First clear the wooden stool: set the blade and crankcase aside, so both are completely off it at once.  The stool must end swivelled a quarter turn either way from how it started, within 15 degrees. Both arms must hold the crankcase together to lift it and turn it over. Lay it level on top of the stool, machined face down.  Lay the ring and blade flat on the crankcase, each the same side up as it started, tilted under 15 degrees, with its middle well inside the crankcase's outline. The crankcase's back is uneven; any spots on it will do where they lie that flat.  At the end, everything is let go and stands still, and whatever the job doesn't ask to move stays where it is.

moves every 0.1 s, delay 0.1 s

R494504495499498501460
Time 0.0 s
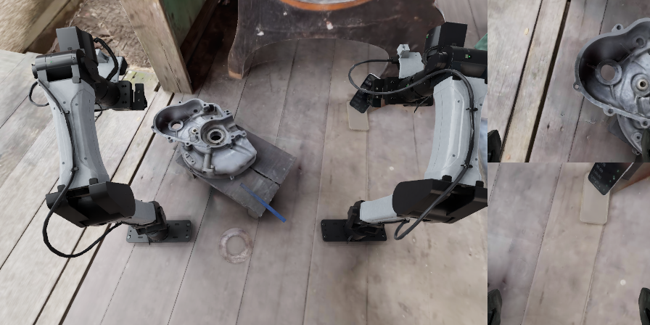C562 R601638377498588547600499505098 L428639371501589546600497504098

R488507489497496502460
R472517475494491503460
R457522461492486504477
R444528448489482505487
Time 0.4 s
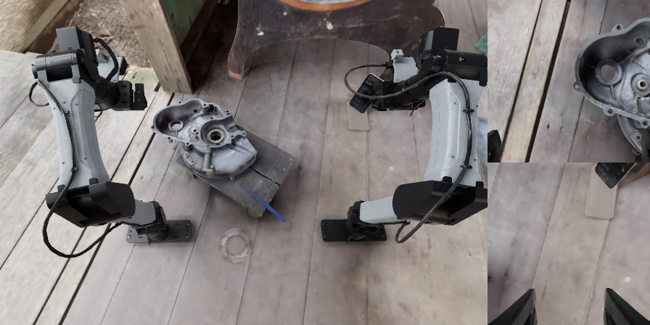C562 R596643374495590543599500510044 L428639371501589546600497504098

R440530442487481505500
R439533440484481503500
R440536439483483501500
R444536439483485498500
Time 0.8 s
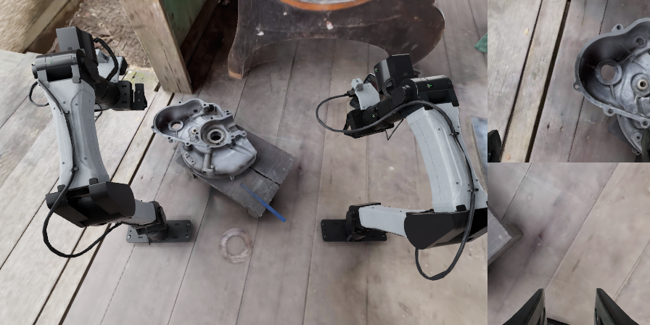C562 R575652358482594529593506536036 L428639371501589546600497504098

R447536440485487496500
R450535443487489493500
R450534446489490491500
R449535450492491489500
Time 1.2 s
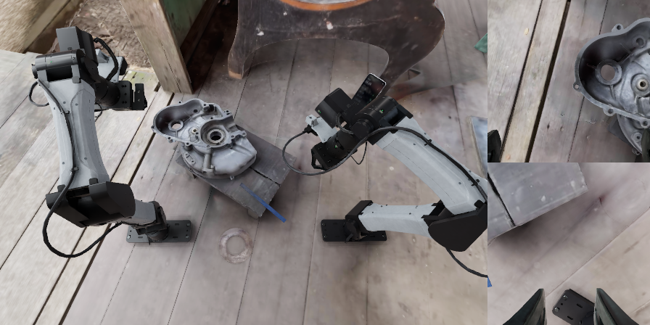C562 R554664337482598509581510558036 L428639371501589546600497504098

R447536451494491489500
R450535454497492489500
R452532457499492489500
R463523469501495492500
